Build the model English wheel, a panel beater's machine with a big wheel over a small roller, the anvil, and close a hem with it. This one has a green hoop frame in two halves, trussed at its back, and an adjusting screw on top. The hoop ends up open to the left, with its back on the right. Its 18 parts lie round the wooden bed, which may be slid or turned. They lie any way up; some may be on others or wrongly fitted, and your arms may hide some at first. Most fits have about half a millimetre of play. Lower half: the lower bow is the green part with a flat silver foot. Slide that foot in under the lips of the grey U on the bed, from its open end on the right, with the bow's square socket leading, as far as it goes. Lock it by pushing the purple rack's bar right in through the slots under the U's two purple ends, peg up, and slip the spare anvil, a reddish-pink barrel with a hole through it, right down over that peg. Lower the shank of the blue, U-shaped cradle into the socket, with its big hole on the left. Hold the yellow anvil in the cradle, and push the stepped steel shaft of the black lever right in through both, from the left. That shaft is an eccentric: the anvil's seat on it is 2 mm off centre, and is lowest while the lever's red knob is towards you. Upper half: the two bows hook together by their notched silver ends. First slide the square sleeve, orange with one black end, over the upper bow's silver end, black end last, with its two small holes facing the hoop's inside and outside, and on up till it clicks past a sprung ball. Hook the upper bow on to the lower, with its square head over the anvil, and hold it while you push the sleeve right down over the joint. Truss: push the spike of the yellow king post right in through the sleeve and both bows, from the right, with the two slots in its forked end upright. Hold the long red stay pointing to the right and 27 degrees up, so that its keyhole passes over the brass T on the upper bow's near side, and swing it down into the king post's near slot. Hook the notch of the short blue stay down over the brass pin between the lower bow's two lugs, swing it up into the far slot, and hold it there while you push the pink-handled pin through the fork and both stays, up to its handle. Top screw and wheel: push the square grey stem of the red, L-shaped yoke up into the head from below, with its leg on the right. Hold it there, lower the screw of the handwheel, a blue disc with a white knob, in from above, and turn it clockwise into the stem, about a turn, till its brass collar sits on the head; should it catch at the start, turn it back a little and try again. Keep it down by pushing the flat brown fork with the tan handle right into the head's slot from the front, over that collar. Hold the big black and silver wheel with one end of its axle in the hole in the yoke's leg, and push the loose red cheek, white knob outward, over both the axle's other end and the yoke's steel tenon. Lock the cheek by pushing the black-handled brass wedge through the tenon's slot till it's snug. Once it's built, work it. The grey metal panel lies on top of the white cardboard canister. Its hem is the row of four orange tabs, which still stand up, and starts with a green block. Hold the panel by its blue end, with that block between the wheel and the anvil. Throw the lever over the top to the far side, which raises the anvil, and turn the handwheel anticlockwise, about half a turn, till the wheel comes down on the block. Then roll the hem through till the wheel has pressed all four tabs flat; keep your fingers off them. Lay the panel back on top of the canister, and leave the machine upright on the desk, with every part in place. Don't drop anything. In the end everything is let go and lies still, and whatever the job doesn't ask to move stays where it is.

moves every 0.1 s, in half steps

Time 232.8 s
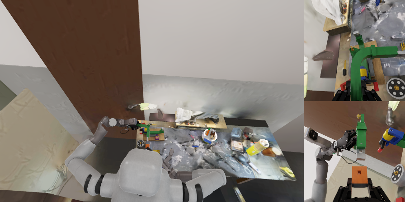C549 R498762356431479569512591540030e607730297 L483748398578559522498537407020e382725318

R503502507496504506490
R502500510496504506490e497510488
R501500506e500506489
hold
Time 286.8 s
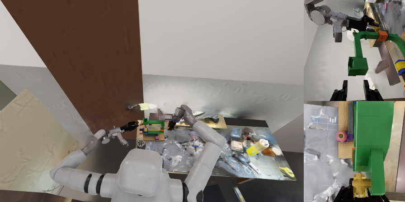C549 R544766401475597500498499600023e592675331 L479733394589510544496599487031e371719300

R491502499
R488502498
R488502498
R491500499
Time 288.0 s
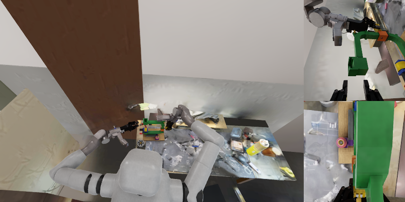C549 R540766401475597500498499600023e590675332 L479733394589510544496599487031e371719300

R489502500
R493500499
R493500499
R491500499
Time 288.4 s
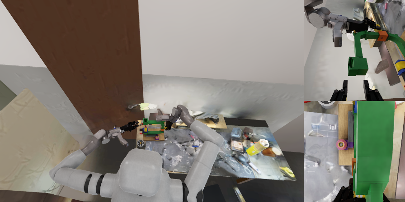C549 R538766401475597500498499600023e590675332 L479733394589510544496599487031e371719300

R488500498
R488500498
R491500499
R496500500
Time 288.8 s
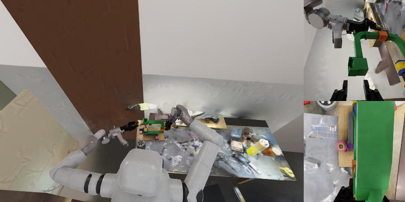C549 R537766401475597500498499600023e589675333 L479733394589510544496599487031e371719300

R496500500
R496500500
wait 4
R500500500501500502514
R501500502
R503500501500500500510
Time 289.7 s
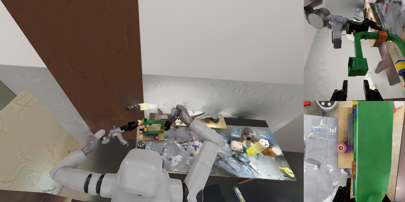C549 R536766401474597501498499600034e589675333 L479733394589510544496599487031e371719300

R506500499
R506498499
R506498499
R509490501
R511482500
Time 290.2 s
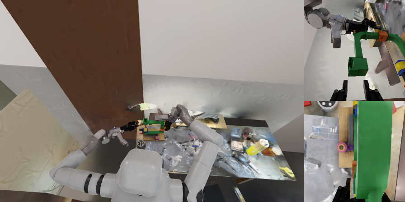C549 R537764401474597500498499600034e589675332 L479733394589510544496599487031e371719300

R512474502
R512472502e499476494
R512470502e499476494
R516472502
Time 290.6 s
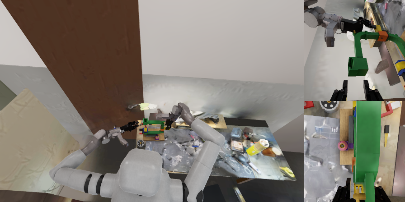C549 R538759401474597500498499600034e589671331 L479733394589510544496599487031e371719300

R509482501
R507494501
R506500499
R506500499
R506500499
R506500499
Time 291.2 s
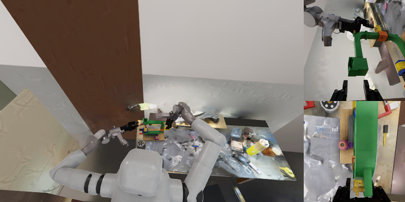C549 R538757401475597501498499600034e590670331 L479733394589510544496599487031e371719300

R504502500
hold
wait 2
R506462499
R511422500
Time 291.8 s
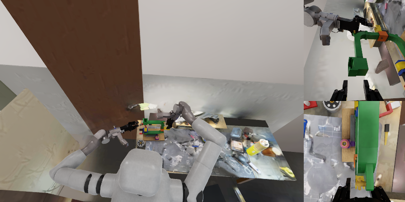C549 R540753400475597499498500600034e590668330 L479733394589510544496599487031e371719300

R512398508503500501479
R512396508503502501479
R508436508503502501486
R501476506e493482494
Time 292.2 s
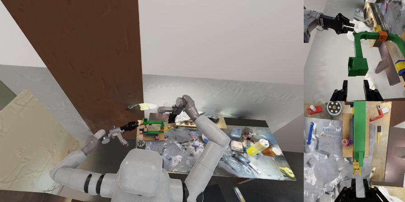C549 R541738401475597500499499600014e590662327 L479733394589510544496599487031e371719300

Re493490499
hold
hold
R503500501502500499500e503498497
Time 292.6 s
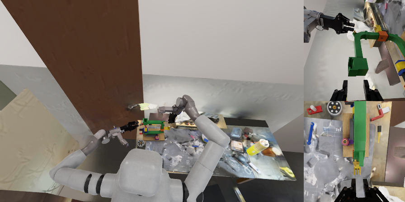C549 R542738401475597501499499600014e590661326 L479733394589510544496599487031e371719300

R513504499506504498500e512494486
R528510495511510495500e526488474
R542516491516514491500e539486459
R547518482519516490500e546486450
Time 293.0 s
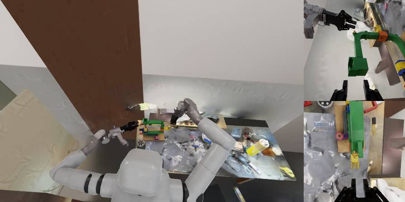C549 R548741400480597512507489599014e595659321 L479733394589510544496599487031e371719300

R548518475522516491500e549488442
R547518467522514491500e550492438
R541516463520512491500e546496439
R531514461519510494500e540502442
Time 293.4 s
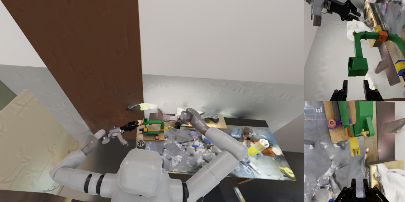C549 R557745395489595529516473595014e604658310 L479733394589510544496599487031e371719300

R522510465517508495500e535504448
R513506469514504496500e527506460
R505502481510502498500e515504474
R501500493e506502489
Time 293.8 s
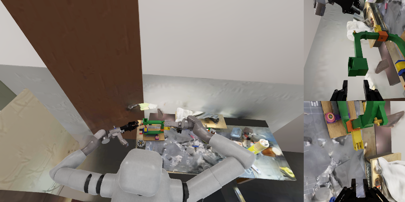C549 R560746390492592538518464591014e609659303 L479733394589510544496599487031e371719300

hold
hold
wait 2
R494502501e499500503
R480510500499500503500e494500511
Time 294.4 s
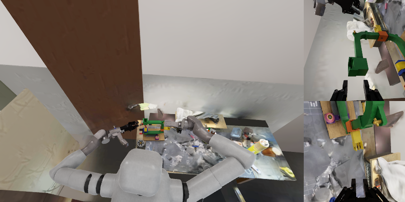C549 R559746390492592538519464591014e608659303 L479733394589510544496599487031e371719300

R457522496498500505500e487498525
R438534492498502505500e477500538
R421546484496502506500e471504549
R410560473492502506500e464508559
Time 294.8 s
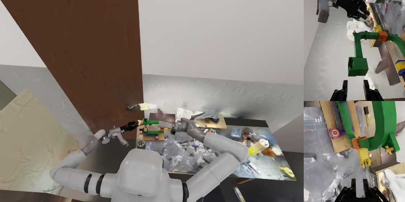C549 R546753389489592538524466591014e604659311 L479733394589510544496599487031e371719300

R406570462489504505500e457516566
R403578446487502501500e452524571
R402584429485502500500e447532570
R405586410481502497500e443538570
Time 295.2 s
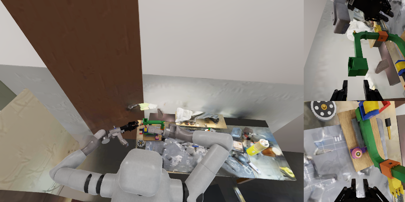C549 R527768378489595530528474592014e594664324 L479733394589510544496599487031e371719300

R412584396480498493500e439546567
R419578387480496493500e439552561
R429568380479494492500e440554554
R439558378480492489500e442556547
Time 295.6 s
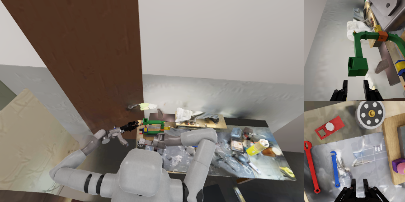C549 R513782356495598517526484595014e583673336 L479733394589510544496599487031e371719300

R448546383483490490500e447554538
R458534392483488492500e453550529
R468524409486488493500e461542521
R475516432490492496500e471532514
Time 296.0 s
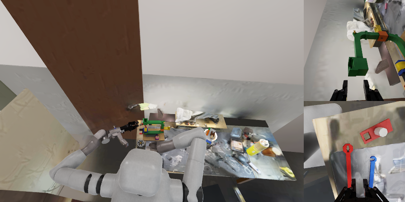C549 R505788337501600507519493598014e574682341 L479733394589510544496599487031e371719300

R485508459493494499500e482518508
R493504483e493508503
R498500494
hold
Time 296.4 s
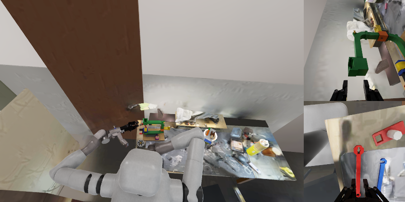C549 R504789333501600505517495598014e571684342 L479733394589510544496599487031e371719300

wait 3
R498510501506500498500
R498520501509500496500
R502528495505500496500e465492509
R503528497e468490507
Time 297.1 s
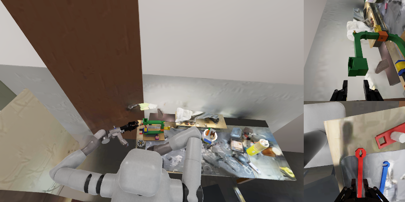C549 R503793333502600509517491598014e567684343 L479733394589510544496599487031e371719300

R504522505
R503518507
R501514502
R503512501
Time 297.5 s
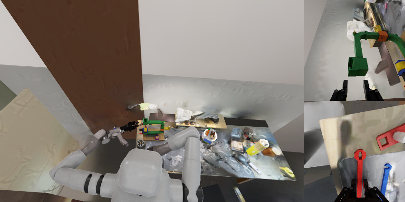C549 R504796334503600509517490598014e566684344 L479733394589510544496599487031e371719300

R501508502
R502504499
R501504502
R501504502
R501504502502500499486
